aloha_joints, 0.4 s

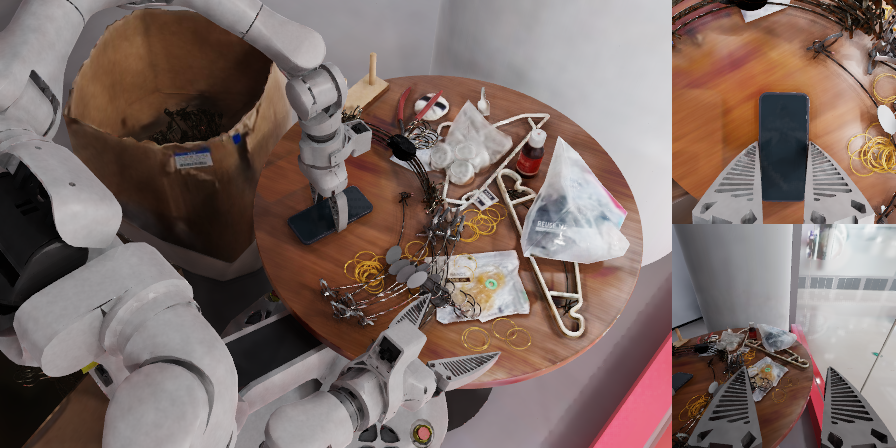R joints -163 -33 19 -164 34 -15 -28, 369 -265 212, 93 -1 -36, 0 -100 2, 119. L joints -18 33 130 -95 -158 33 45, 474 132 20, 5 -1 -100, -15 -99 0, 72. Camera -78 -486 1104, 40 44 -80, 73 -68 0
[-0.311, 0.577, 2.275, -1.652, -2.756, 0.579, 0.787, 0.60, -2.837, -0.575, 0.339, -2.865, 0.595, -0.257, -0.489, 0.99]

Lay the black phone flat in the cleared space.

[-0.311, 0.573, 2.275, -1.647, -2.756, 0.578, 0.787, 0.80, -2.837, -0.575, 0.339, -2.865, 0.595, -0.257, -0.489, 0.34]
